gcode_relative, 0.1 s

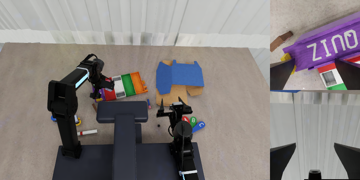R 244 -228 231, 100 8 -3, -8 100 -2, 84. L 366 164 102, -2 -2 -100, 99 -15 -2, 74. Camera -97 -32 945, 49 -2 -87, -2 -100 1

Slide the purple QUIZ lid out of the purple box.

T2 G91 G1 X-6.1 Y0.0 Z-0.3 A-1.4 B0.0 C1.6 S61.9
